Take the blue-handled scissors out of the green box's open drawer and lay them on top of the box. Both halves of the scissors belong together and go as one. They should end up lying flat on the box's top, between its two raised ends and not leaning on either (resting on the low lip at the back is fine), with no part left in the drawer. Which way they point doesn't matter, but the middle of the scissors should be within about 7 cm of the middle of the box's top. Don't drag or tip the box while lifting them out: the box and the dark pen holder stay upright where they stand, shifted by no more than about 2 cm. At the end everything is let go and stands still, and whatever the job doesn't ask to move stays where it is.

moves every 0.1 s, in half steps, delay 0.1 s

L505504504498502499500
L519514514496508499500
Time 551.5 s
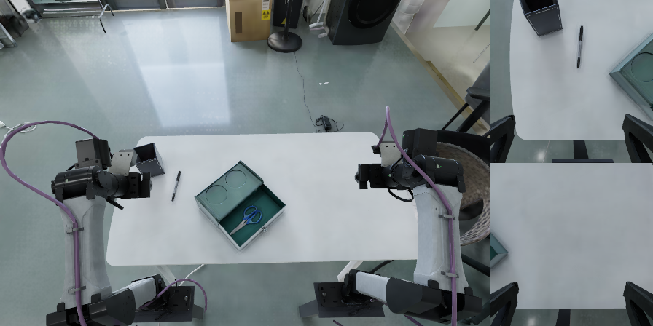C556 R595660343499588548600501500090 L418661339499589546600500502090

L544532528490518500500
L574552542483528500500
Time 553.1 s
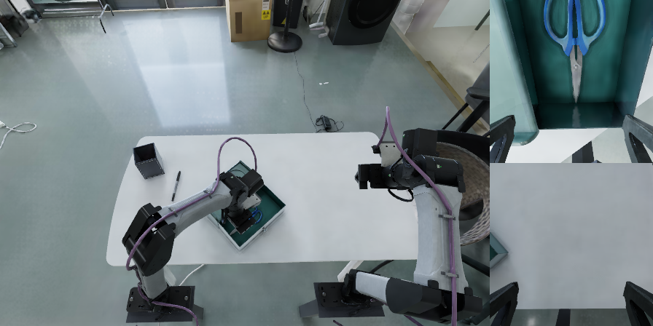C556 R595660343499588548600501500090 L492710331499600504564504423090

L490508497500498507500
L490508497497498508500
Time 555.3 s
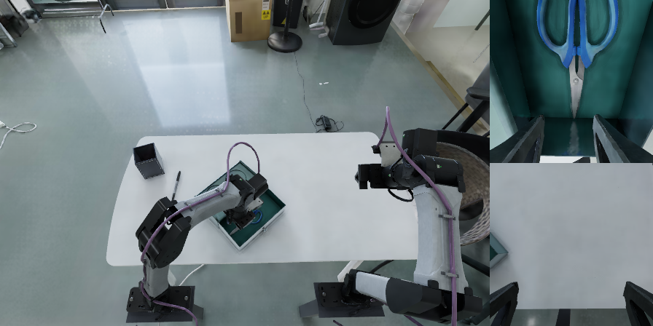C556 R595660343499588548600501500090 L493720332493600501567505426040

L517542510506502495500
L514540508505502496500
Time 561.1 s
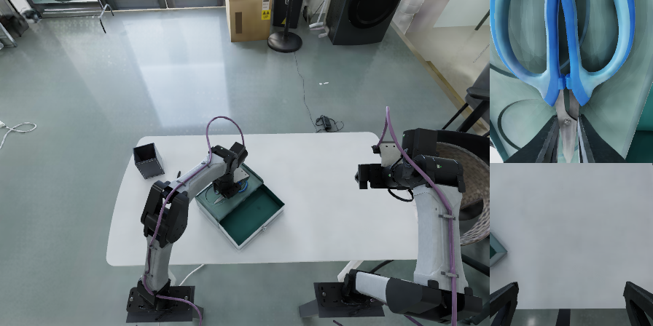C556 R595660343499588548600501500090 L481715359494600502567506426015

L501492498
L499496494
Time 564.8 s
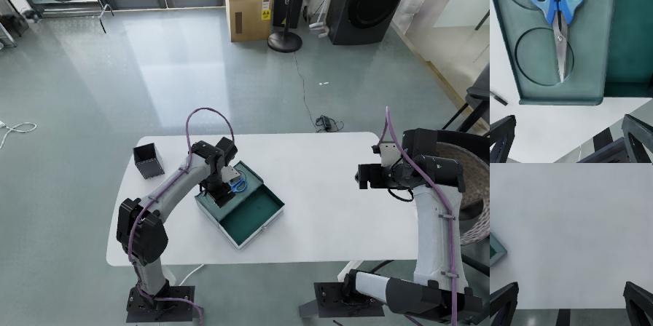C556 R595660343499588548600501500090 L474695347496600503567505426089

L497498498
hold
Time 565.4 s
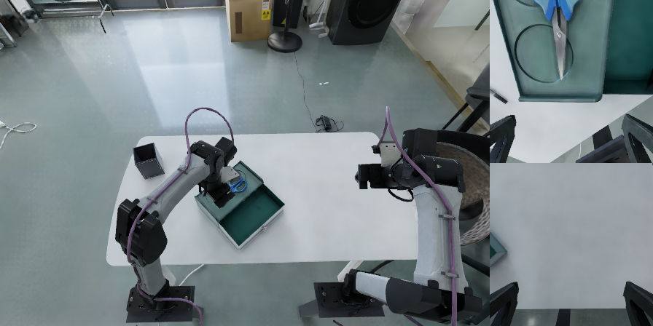C556 R595660343499588548600501500090 L474694347495600503567505426089

hold
hold
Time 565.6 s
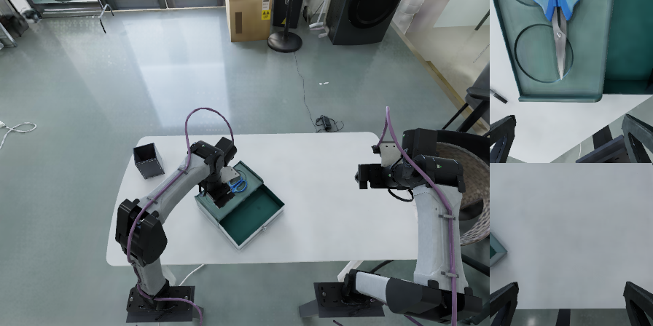C556 R595660343499588548600501500090 L474694347495600503567505426089

hold
hold
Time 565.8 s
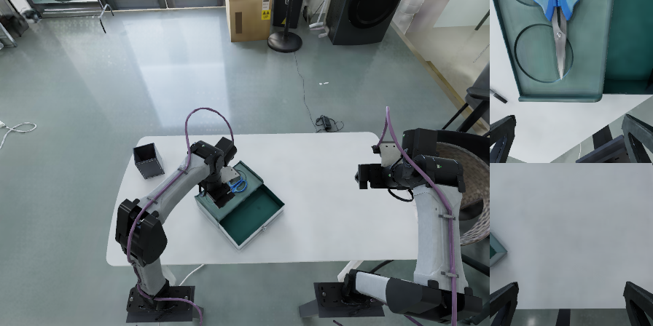C556 R595660343499588548600501500090 L474694347495600503567505426089

hold
hold
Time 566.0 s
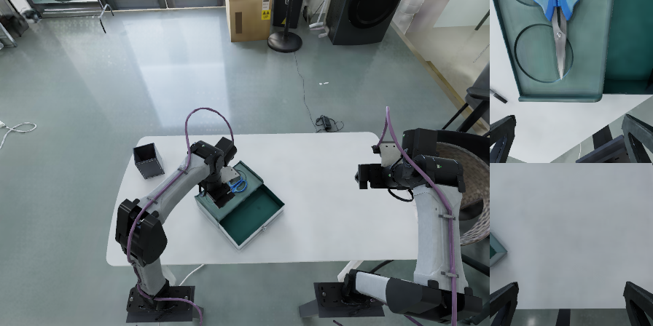C556 R595660343499588548600501500090 L474694347495600503567505426089

hold
hold
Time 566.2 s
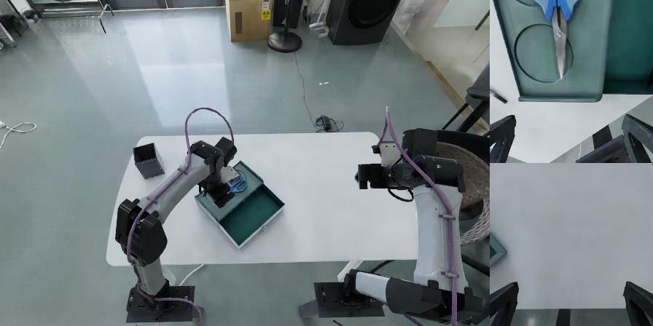C556 R595660343499588548600501500090 L474694347495600503567505426089

done
